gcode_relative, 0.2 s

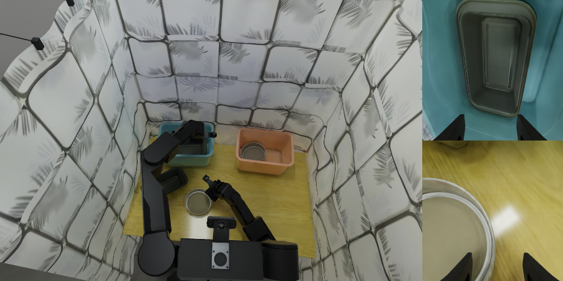R 406 44 69, 35 47 -81, 80 -60 0, 42. L 638 133 226, 30 18 -94, -95 -4 -31, 42. Camera -133 39 1378, 55 0 -83, 3 -100 2

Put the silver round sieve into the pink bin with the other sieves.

T1 G91 G1 X2.9 Y3.7 Z-10.1 A-0.2 B-0.2 C0.1 S41.1
T2 G91 G1 X0.0 Y0.0 Z0.0 A0.0 B0.0 C0.0 S42.9
